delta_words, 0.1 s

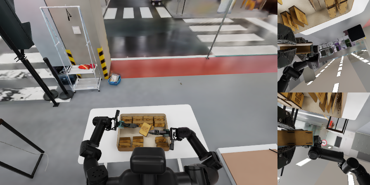R 81 1034 524, -100 -4 9, 1 -96 -27, 34. L -20 1022 569, 99 8 -6, 6 -94 -33, 8. Camera 1249, -1 72 69, 100 1 0

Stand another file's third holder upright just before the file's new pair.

R right 3 away 6 tipnear 7 cw 5 tipright 3 close 13 L left 31 down 1 tipaway 6 cw 1 tipleft 6 open 6
